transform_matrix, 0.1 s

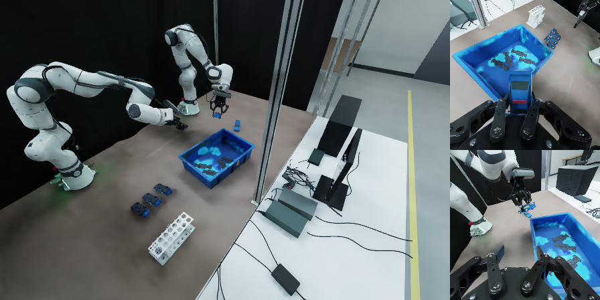R 409 33 320, 2 78 -62, 96 -19 -20, 78. L 465 311 252, 9 -54 -84, -81 -53 25, 50. Camera 1220 -664 1020, -43 61 -67, 82 58 0
right matrix: 0.273 0.962 0.021 0.409 0.593 -0.185 0.783 0.033 0.757 -0.201 -0.621 0.320; gripper: 0.078
left matrix: 0.579 -0.811 0.089 0.465 -0.658 -0.528 -0.537 0.311 0.482 0.252 -0.839 0.252; gripper: 0.050

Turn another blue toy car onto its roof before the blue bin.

right matrix: 0.203 0.978 0.040 0.413 0.541 -0.146 0.829 0.061 0.817 -0.146 -0.558 0.319
left matrix: 0.386 -0.917 0.104 0.438 -0.622 -0.342 -0.704 0.273 0.681 0.207 -0.702 0.257; gripper: 0.010
